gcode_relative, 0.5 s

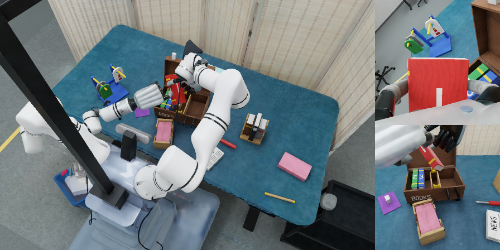R 449 30 237, -8 86 -50, 76 -27 -59, 76, tips -5 79 139, -13 143 153, -15 87 76, -34 78 72, -51 80 66. L 369 40 249, 73 -25 -63, 22 -79 57, 41, tips 3 88 129, 20 126 150, 21 87 84, 37 78 73, 54 80 67. Camera -237 -341 1155, 48 22 -85, 42 -91 1

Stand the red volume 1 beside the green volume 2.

T1 G91 G1 X-2.0 Y13.1 Z0.9 A1.1 B2.6 C-0.1 S28.0
T2 G91 G1 X-0.3 Y-0.4 Z0.0 A-0.1 B0.0 C0.0 S47.9
